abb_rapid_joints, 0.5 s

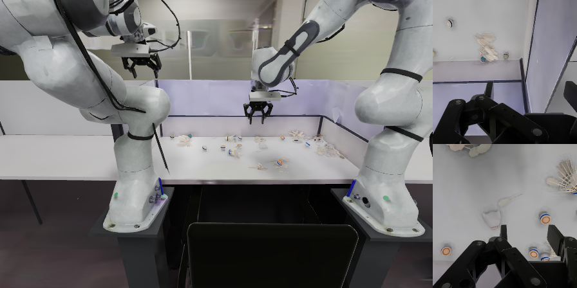R joints 2 5 38 -134 -16 144 50, 418 -57 168, 16 -2 -99, -3 100 -2, 55. L joints 1 -64 8 -162 5 126 4, 344 444 388, 46 -1 -89, 2 100 0, 88. Camera -612 118 483, 92 2 -39, 2 -100 0
T_ROB_R: MoveAbsJ [2.2,5.3,38.2,-134.0,-15.9,143.7,49.6], vmax, fine, tool0;
T_ROB_R: g_MoveTo 54.5;
T_ROB_L: MoveAbsJ [1.2,-63.6,7.6,-161.6,4.7,125.7,4.2], vmax, fine, tool0;
T_ROB_L: g_MoveTo 87.9;

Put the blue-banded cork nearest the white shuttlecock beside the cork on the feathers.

T_ROB_R: MoveAbsJ [11.2,25.9,34.2,-116.3,-26.3,138.8,59.6], vmax, fine, tool0;
T_ROB_R: g_MoveTo 54.0;
